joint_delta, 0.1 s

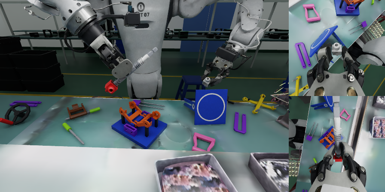R joints -150 58 152 -84 -6 -51 27, 463 -35 262, -3 62 -79, 98 18 10, 16. L joints 81 23 -48 -123 7 -28 -3, 287 295 158, 30 -61 -73, -70 -66 26, 30. Camera 844 18 394, -87 0 -49, 0 100 0

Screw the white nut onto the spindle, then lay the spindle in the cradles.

R512498511476441506498484 L505463494487460519509470
